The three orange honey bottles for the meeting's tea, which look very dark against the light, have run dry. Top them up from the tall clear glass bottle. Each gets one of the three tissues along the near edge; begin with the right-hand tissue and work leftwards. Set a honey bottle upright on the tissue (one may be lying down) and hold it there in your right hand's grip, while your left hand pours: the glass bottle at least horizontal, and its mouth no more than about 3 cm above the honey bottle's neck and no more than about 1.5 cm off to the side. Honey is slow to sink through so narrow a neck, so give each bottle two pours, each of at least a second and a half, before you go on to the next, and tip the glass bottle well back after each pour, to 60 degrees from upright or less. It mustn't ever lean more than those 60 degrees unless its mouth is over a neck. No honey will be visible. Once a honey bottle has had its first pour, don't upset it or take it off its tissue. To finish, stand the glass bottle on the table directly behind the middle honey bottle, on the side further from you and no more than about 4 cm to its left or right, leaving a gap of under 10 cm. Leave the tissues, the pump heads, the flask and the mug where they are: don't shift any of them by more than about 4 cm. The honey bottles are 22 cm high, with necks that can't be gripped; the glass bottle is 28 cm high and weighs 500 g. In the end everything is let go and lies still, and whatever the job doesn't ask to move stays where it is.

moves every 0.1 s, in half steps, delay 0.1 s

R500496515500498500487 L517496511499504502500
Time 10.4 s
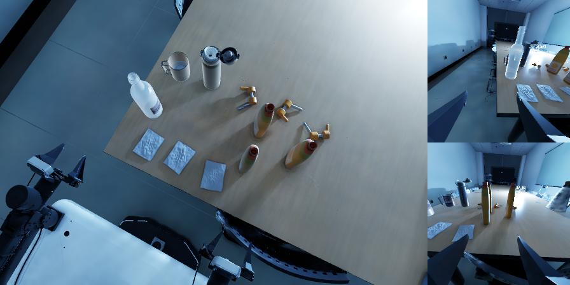C576 R516710231542510590591499458082 L385712295547508588588492453086

R500494530500498500487 L532492522498506504500
R502480557504496500493 L560478543503510503500
R504468578507496499500 L579464559506514502500
R506456598512496498500 L593460574508514501500
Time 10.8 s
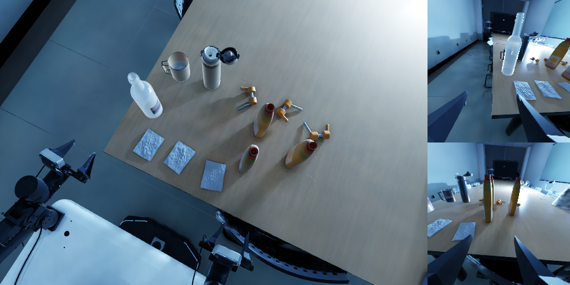C576 R515712243538516591592498462073 L397714304554517582584493446086

R507452612514496497500 L598460581511514500500
R506460609513498499500 L598472581508514501500
R506466600513498499500 L597476578508514501500
R508476579511500500500 L581486565506510502500
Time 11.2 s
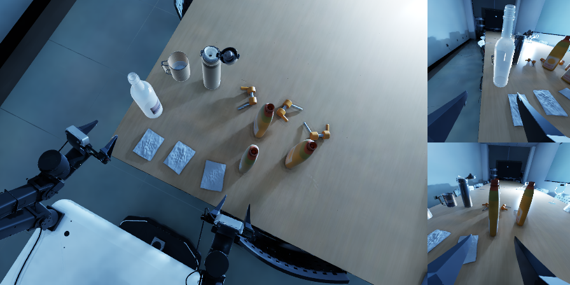C576 R516708263536513592593499464073 L416711320560518578580495440086

R509484560509500499500 L565492551506508502500
R511486541507502499500 L543496538504506500500
R511488531 L530496528
R506490516 L516494513
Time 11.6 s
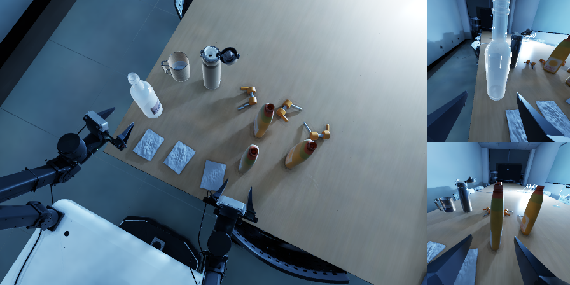C576 R518707271536512593593499464073 L424712327562518577578496438086

R503492503 L507492505
R502492501 L504492502
R502492501 L504492502
R503492499 L502492501
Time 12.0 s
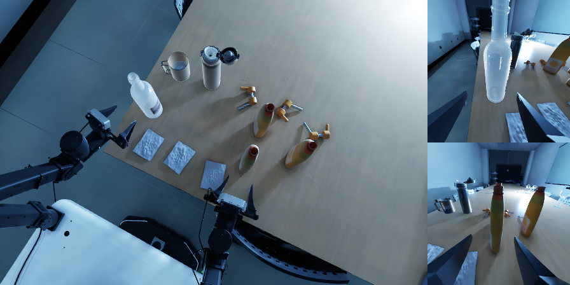C576 R518707272536511593593499464073 L424712327562518577578496438086

R503492499 L502492501
R503492499 L503492499
R502492501 L503492499
R502492501 L502494501
R502492501 L502494501
R502492501 L502492501
R502494501 L502494501
R501494498 L503494499
R501496498 L503494499
L502494501
L502494501
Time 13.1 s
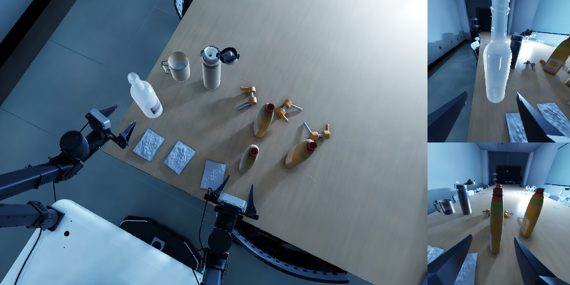C576 R518706272536510593593499463073 L424712327562518577578496438086

L503494499
L502492501
L502494501
L503494499
L502494501
L502494501
L502494501
L502494501
L503494499
R506500516 L514494513
R513500531 L524496525
R522500557 L542498544
R527500574 L554500557
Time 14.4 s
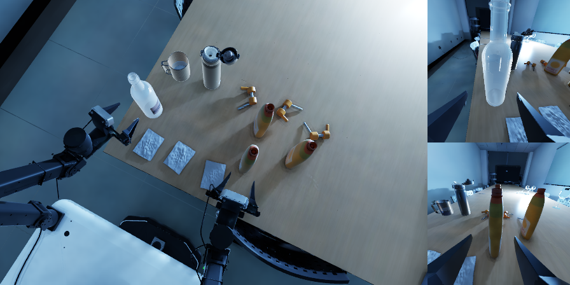C576 R521707277538510592593499462073 L429712332562518576578496437086

R527502574 L553502559
R523504568502496501500 L547504554
R517506553 L535504541
R511504540 L524504530
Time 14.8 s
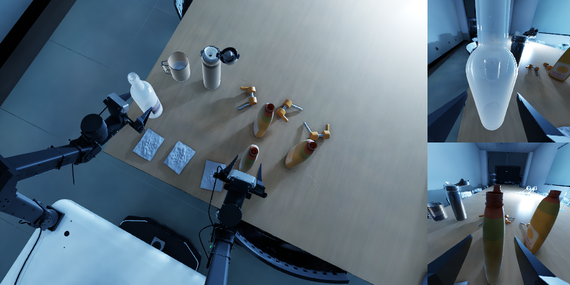C576 R526707290537510592593500463073 L438714342563517576577496437086

R507500529 L519502523
R505502524 L515502517
R503506514 L509500510
R500508506 L503498503
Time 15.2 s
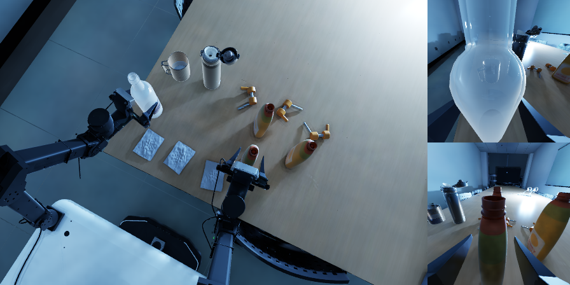C576 R527707295537509593593500463073 L441715346563517576577496437086

R498506504 L501496503
R498504504 L502496501
R497504503 L502496501
R497506501 L500496500
R499504502
R497504503
R497504503 L499496502
R499504502
R499506502
R497506503
R497504503
R497504501
R499504502
R498504504
R497506503
R497504503
R497504501
R499504502
R499504502
R497506503
R497506503
R497504501
R499504502
R497504503497498501460 L500500500502500501460
R497504503497498501460 L500500500502500501460
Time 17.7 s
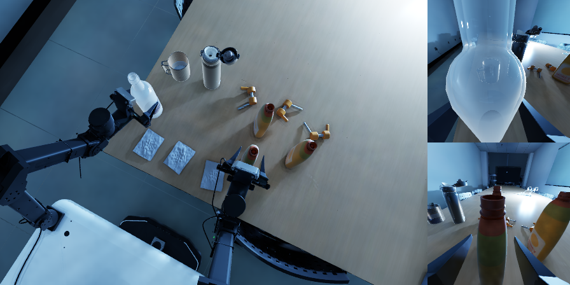C576 R528707295537509593593500463058 L441715346563517576577497437072

R497504501498498499460 L500500500501500498460
R499502502500498500462 L500500500501500498460
R498502504500498500464 L500498500501500498460
R497502503500498500464
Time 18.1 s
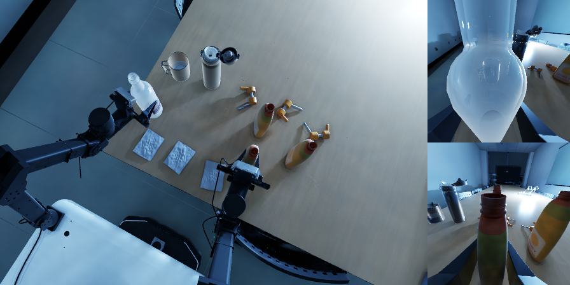C576 R528707295537509593593500463037 L441715346563517576577497437072

R497502503500498500465
hold
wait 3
R497484501 L500478500
R497468501 L500458500
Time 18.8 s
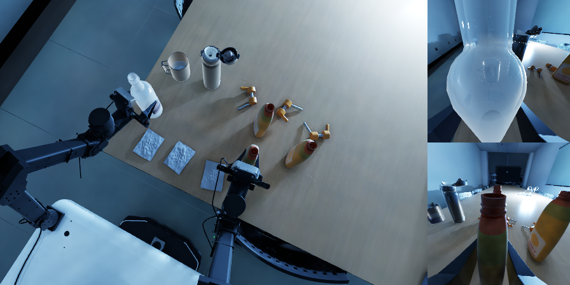C576 R528707295536510593593500463037 L441715346563517576577497437072

R478450491500494500490 L511428494505504504490
R459436483503490499490 L524398489513508505490
R424444470504482500490 L550404480526516511490
R402462461503474499490 L568428472533522514490
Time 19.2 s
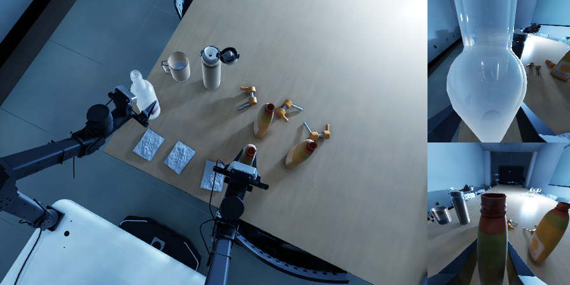C576 R517698290528510595596500472037 L446706343565521573573507432072

R392484457500472500490 L576460465534524517490
R394492457503472499490 L578470465535526519490
R420512468503480499490 L580462464537528516490
R448522478503486499490 L585446464538528512490
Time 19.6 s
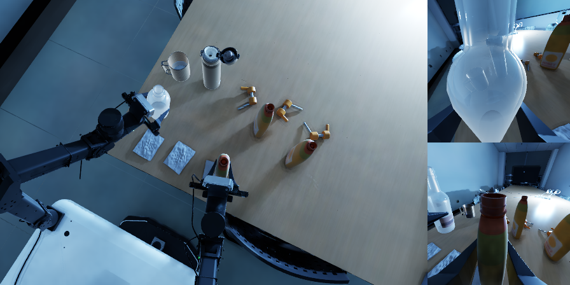C576 R499700282511511599599500488037 L461706336574523564558528423072

R479520489504494500490 L585444462540528508490
R493516497506498500490 L584448461542528509490
R497512501507500499490 L581454463542528509490
R497510501507500499490 L581452463541528506490
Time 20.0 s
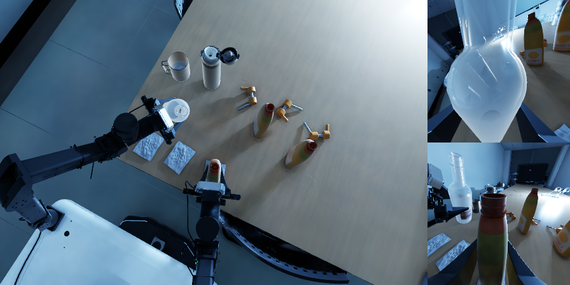C576 R497706281510511599600500490037 L477704329582520553539549422072

R498506499 L570450467538526503490
R500508500 L561450469535522500490
R500506500 L543452479528516496490
R501506498 L531452487522510494490
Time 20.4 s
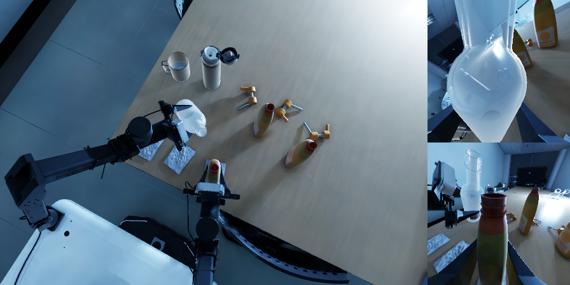C576 R497706281510508599600500490037 L486703324587519546526560425072

R499506497 L518452494517506492490
R499506497 L511452500513504490490
R501506498 L506452500509502489490
R501506498 L506454500509502489490
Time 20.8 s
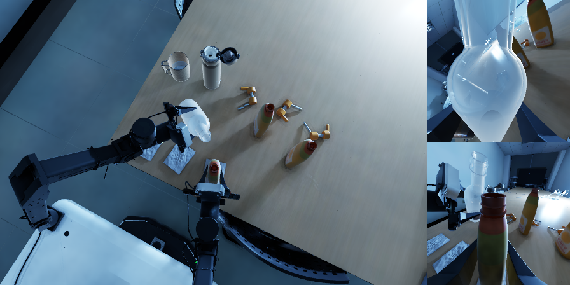C576 R497706281510507599600500490037 L488703323588519544524563426072

R501506498 L506452500509502489490
R501506498 L506452500509502489490
R501506498 L506452500509502489490
R499506497 L506452500509502489490
R501506498 L506452500510502487490
R500506500 L504458500507502488490
R498506499 L504462500507502490490
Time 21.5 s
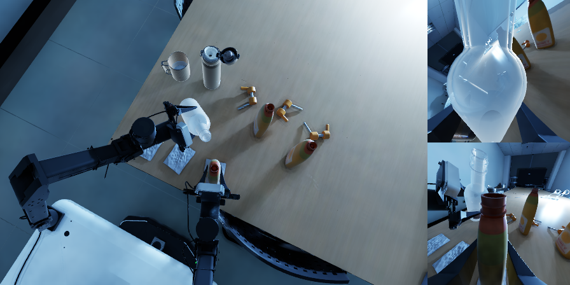C576 R497706281510507599600500490037 L488702323588517545525563427072

R498506499 L503466499506502492490
R498506499 L503466499506502492490
R500506500 L504466500506502492490
R500506500 L504466500506502492490
R500506500 L503466499506502492490
R500506500 L503466499506502492490
R500506500 L503466499506502492490
R500504500 L503466499506502492490
R500504500 L502466501506502492490
R500504500 L502466501506502492490
R501504498 L502470501506500492490
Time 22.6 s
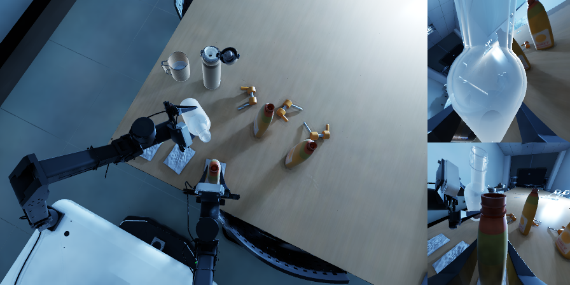C576 R497706281510507599600500490037 L489701323588517544524563426072

R500504500 L502470501506500492490
R500504500 L502470501506500492490
R501504498 L502472501505500493490
R501504498 L501472503505500493490
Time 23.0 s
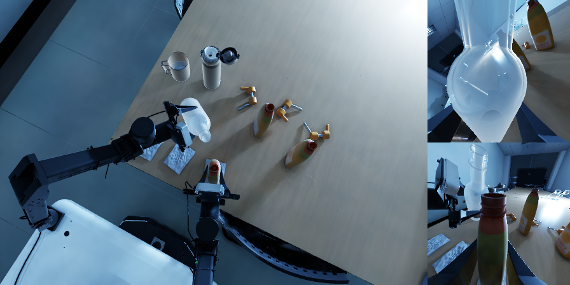C576 R497706281510507599600500490037 L489701323589516544525564427072

R500504500 L501472503505500493490
R500506500 L508480486506500492490
R500506500 L512488471506500492490
R501504498 L522496448514500493490
R501504498 L528504434519500495490
R500504500 L519488460530498500490
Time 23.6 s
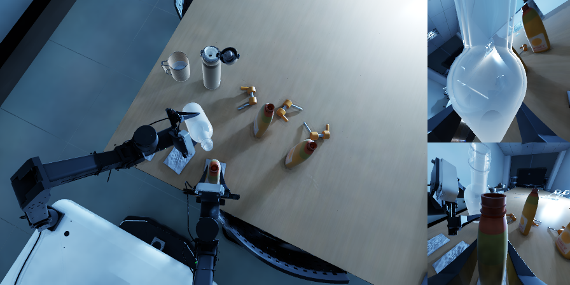C576 R497706281510507599600500490037 L492702314589513544525567430072

R500504500 L507472490538496503490
R501504498 L493462517536494502490
R501504498 L489460526530492502490
R498504499 L494468515518496499490
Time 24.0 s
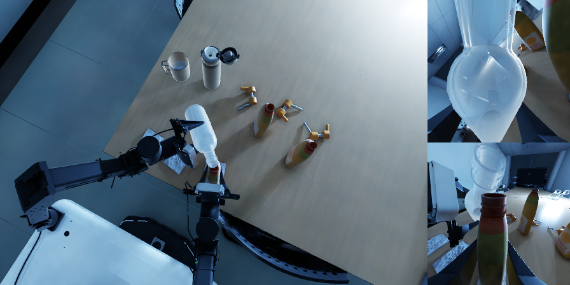C576 R497706281510507599600500490037 L493701312589509545520580443072

R500506500 L497472507510498496490
R501504498 L500472500507500494490
R501504498 L501472498505500493490
R500506500 L501472498505500493490
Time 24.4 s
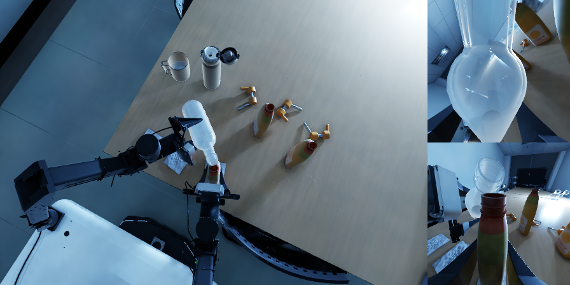C576 R497706281510507599600500490037 L493700314588509547520582446072

R501504498 L500472500505500493490
R501504498 L500472500505500493490
R500504500 L501472498505500493490
R501504498 L500472500505500493490
R501506498 L500472500505500493490
R500506500 L500472500505500493490
R500504500 L500472500505500493490
R501504498 L500472500505500493490
R501504498 L500474500503500493490
R500504500 L500478500502500494490
R501504498 L501488498
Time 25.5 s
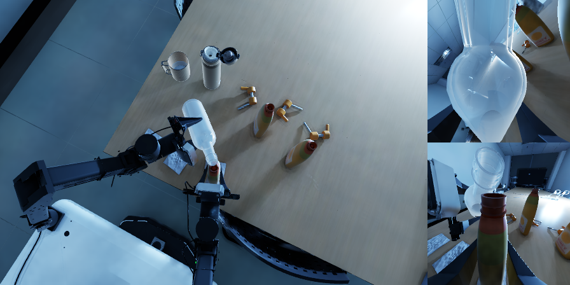C576 R497706281510507599600500490037 L493697314588507547522582447072

R501504498 L501496498
R500506500
R501506498
R501504498
R500504500
R501504498
R501504498
R500506500
R500506500
R501504498 L498492506509498504490
R501504498 L495484511517498507490
R501504498 L491472516528498512490
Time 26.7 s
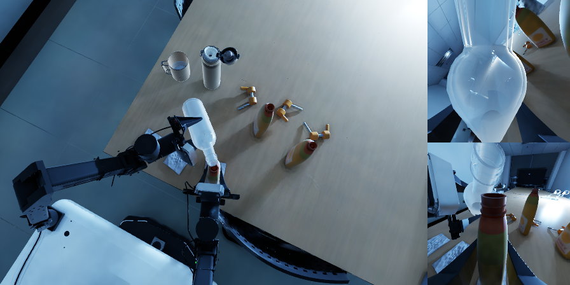C576 R497706281510507599600500490037 L493695313588505547521585451072

R501504498 L490468519534498517490
R501504498 L489464521539496521490
R501506498 L493464517539498521490
R500506500 L495462511539498521490
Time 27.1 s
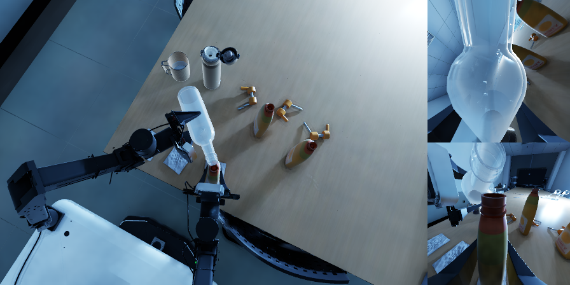C576 R497706281510507599600500490037 L491685317587502549512596475072

R500504500 L495460507540498519490
R501504498 L497458503540498519490
R501504498 L497456503541498517490
R500504500 L497466501532498516490
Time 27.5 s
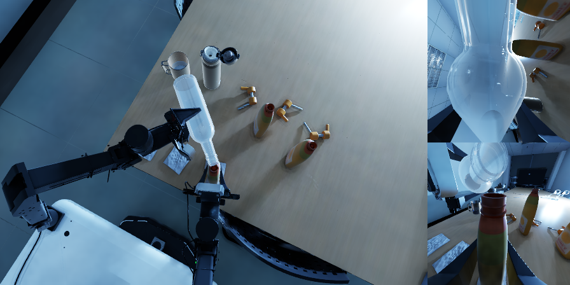C576 R497706281510507599600500490037 L491676316587498549504600496072

R500504500 L500476500527498514490
R501504498 L500492500515498511490
R501506498 L500504500506500507490
R500506500 L500508500
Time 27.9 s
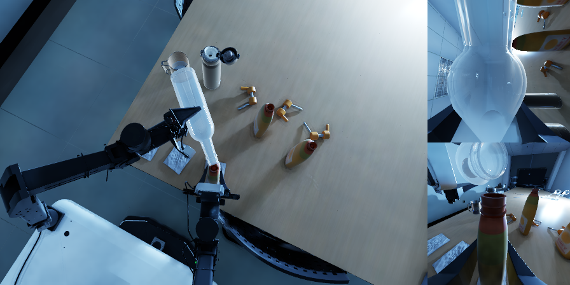C576 R497706281510507599600500490037 L491672316587497549499600508072

R500504500 L501508503
R501504498 L501506503
R501504498 L500506500
R500504500 L500508500
R500504500 L499508502
R500504500 L499506502
R500504500 L502506501
R501506498 L502508501
R501504498 L499506502
L499506502
R500504500 L499508502
R500504500 L499508502
R500504500 L502506501
R500504500 L502506501
R501504498 L499506502
R501504498 L499508502
L500508500
R500504500 L499506502
L499506502
L500508500
L500508500
L499508502
L501512503
L501516503
L501514503
L501514503
L501514503
L502514501
L502516501
L501516503
L501516503
L501516503
L501516503
L502516501
L502514501
L502510501
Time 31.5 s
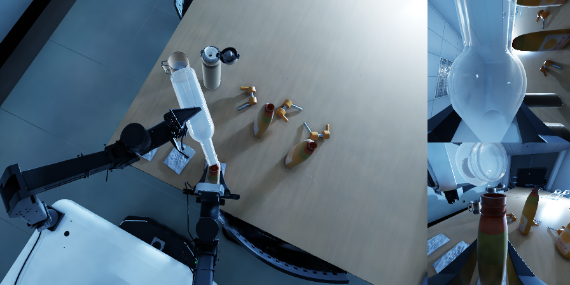C576 R497706281510507599600500490037 L491672316587497549499600508072

L501518503494500500490
L500528504486500496490
L503544503474502494490
L503556503465502492490
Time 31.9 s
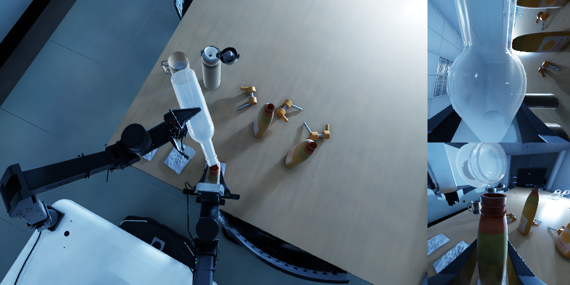C576 R497706281510507599600500490037 L491676316587498549501600502072

L504562500457502488490
L503562497456502486490
L505560493457502484490
L507558490457502484490
